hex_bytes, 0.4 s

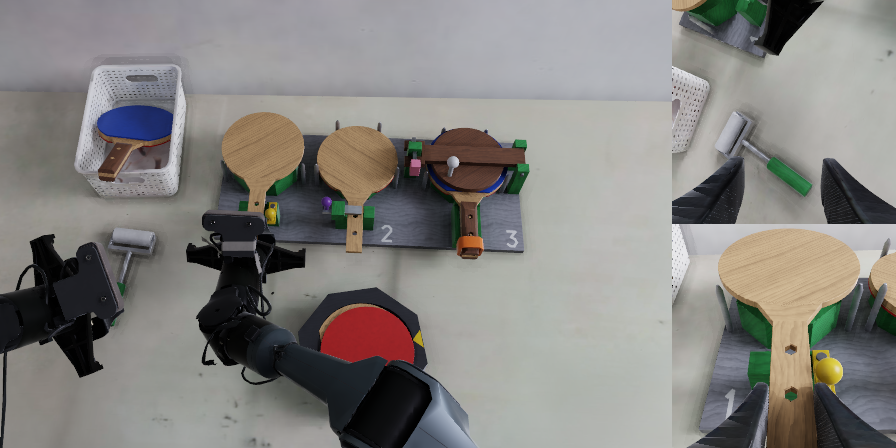R -122 865 445, 3 49 87, 100 3 -4, 24. L -285 759 298, 27 82 51, 35 40 -84, 45. Camera 946, 0 89 46, 100 0 0

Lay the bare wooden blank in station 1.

78F7FD83E7E77E8801FE9800800800800800800891
